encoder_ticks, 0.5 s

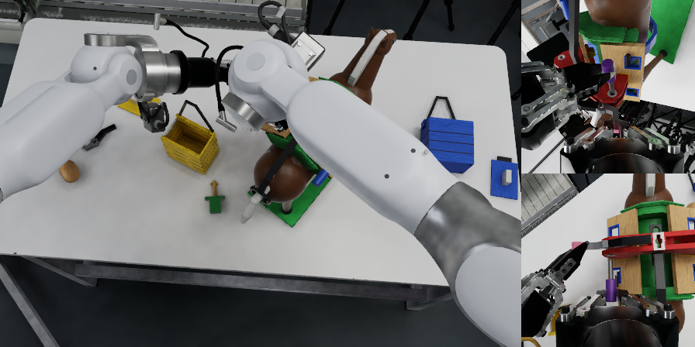R joints 71 76 -99 78 -150 -3 64, 600 -38 266, 32 1 -95, -58 -79 -21, 15. L joints -59 -67 113 -70 25 -27 -34, 671 -46 293, 30 -85 -43, 51 53 -68, 8. Camera 184 -41 1081, 35 1 -94, 4 -100 0
2851,2909,918,2941,345,2011,2776,15,1371,1280,3330,1254,2337,1745,1660,8

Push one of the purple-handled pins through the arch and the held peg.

2851,2909,918,2941,345,2011,2776,0,1366,1252,3335,1297,2315,1660,1681,0
